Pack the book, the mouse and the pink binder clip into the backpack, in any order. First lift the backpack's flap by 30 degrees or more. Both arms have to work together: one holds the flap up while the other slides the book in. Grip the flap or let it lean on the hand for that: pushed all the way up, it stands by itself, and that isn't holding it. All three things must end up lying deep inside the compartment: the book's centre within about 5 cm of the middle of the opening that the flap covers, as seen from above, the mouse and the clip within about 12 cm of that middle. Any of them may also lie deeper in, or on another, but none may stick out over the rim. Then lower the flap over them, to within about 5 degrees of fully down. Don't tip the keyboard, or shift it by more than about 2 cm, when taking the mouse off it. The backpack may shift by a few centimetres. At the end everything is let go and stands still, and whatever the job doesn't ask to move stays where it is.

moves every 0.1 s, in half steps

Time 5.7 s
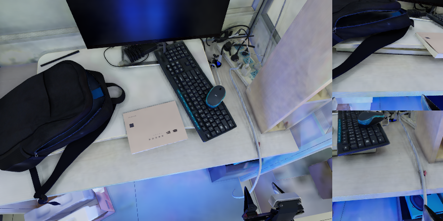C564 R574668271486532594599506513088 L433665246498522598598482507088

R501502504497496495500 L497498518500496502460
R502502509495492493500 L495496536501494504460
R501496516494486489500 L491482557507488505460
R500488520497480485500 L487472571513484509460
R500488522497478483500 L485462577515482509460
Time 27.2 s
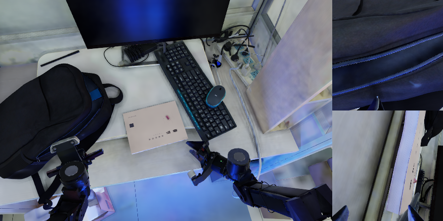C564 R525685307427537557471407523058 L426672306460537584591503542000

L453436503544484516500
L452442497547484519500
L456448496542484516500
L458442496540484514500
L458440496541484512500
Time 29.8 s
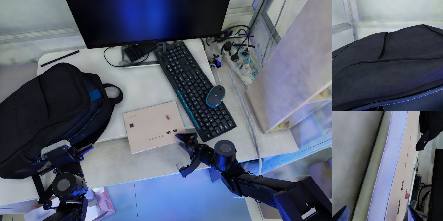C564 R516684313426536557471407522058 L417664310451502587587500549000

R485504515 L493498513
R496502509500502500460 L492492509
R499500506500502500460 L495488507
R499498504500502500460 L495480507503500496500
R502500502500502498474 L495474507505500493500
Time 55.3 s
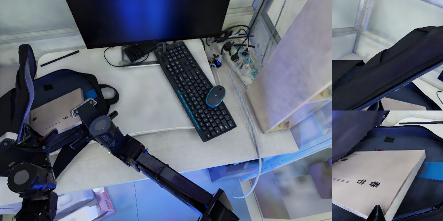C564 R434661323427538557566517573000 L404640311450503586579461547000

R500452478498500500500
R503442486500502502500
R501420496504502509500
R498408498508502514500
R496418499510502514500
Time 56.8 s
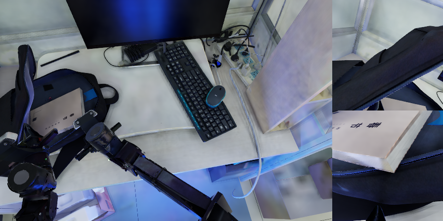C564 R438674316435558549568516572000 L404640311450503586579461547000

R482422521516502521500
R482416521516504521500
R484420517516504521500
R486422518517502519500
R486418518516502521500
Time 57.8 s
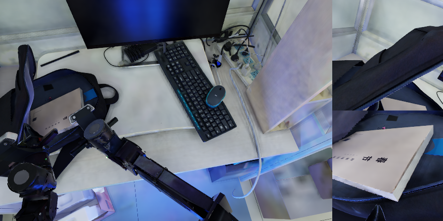C564 R435664318430548553567517572000 L404640311450503586579461547000

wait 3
R500498502
R497500504502500502500
R497500506
R497502507504500503500
R497506506
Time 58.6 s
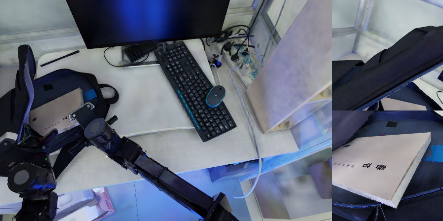C564 R435662319429545555567517572000 L404640311450503586579461547000

R495510505502500502500
R495514505
R495514505504500501500
R497512506504500503500
R497512507
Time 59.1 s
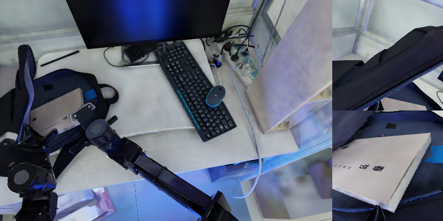C564 R434664321429543556567517572000 L404640311450503586579461547000

R497502507504498503500
R495502507503498505500
R493508505504498503500
R493514505502498502500
R495516505502498502500
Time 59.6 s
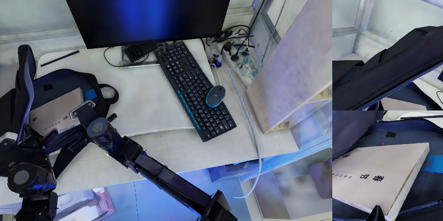C564 R433662323427538557566518573000 L404640311450503586579461547000

R495516505504498503500
R497516507
R497516507504498501500
R497516507504498501500
R497516507504498503500
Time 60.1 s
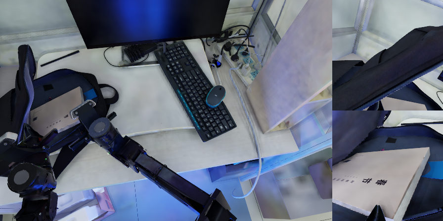C564 R433661324426533558565519573000 L404640311450503586579461547000

R495518507504498503500
R495518507
R497520507502500500500
R499522508504500501500
R498520510504500503500
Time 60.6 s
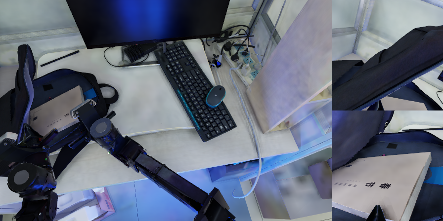C564 R432661325424529559564519574000 L404640311450503586579461547000

R499520508
R499520506502500500500
R499518504
R499516504
R500516502
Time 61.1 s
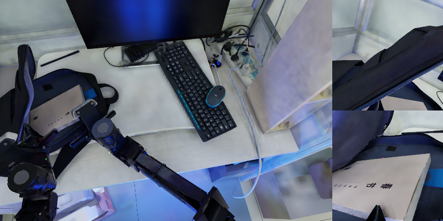C564 R431661327424526559564519574000 L404640311450503586579461547000

R500518502
R500516502
R500516500
R500514500
R500510500
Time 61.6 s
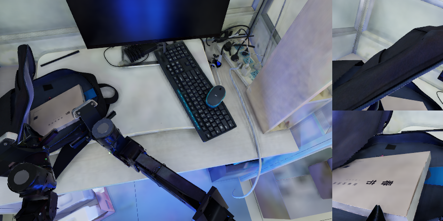C564 R431663327424526559564519574000 L404640311450503586579461547000

R500506500
hold
hold
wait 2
R502500498
R502498498498498498500
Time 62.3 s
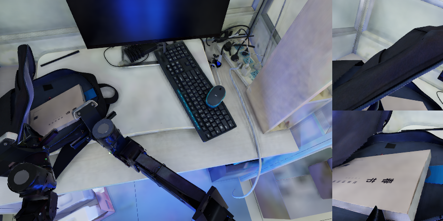C564 R431664327424526559564519574000 L404640311450503586579461547000

R505494495497498495500
R507494493495500493500
R508490491493500493500
R510488490493500493500
R514486488492500490500
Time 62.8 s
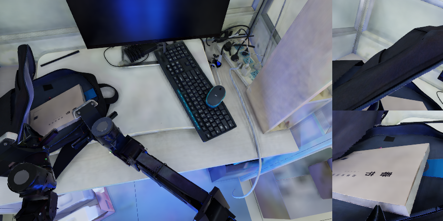C564 R433664326425534558565518574000 L404640311450503586579461547000

R517482487492500490500
R519478487492500490500
R521476488492500490500
R521478488492500490500
R520478490494500491500
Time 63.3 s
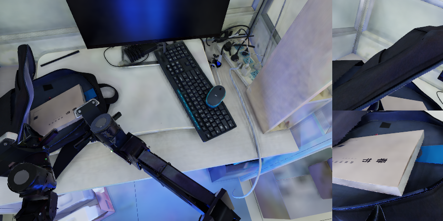C564 R438664323430546555567517572000 L404640311450503586579461547000

R518478493498496491516
R516478499501494492516
R515480505508490491511
R515480509512488492500
R511480508514486492500
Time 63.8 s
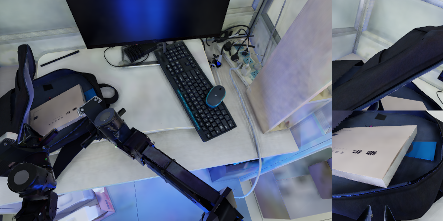C564 R442663325432551553565509576014 L404640311450503586579461547000

R509482508511488494500
R504484501507490497500
R498484500508492500500
R496488501508494500500
R493492503508494501500
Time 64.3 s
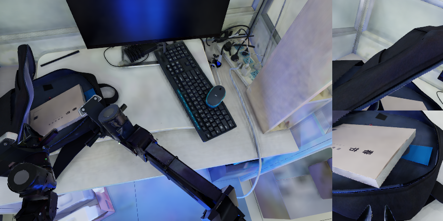C564 R444663326431551552561502579014 L404640311450503586579461547000

R491494504507496503500
R489496504505496505500
R491500502506496503500
R494496501
R494492499
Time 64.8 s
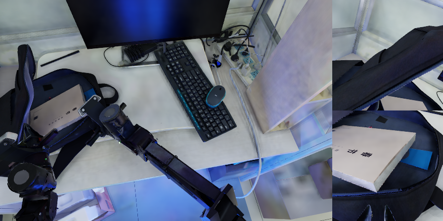C564 R443664328430549552559499580014 L404640311450503586579461547000

R494492497
R494492497
R494492497
R494492497
R494492497
R496494497
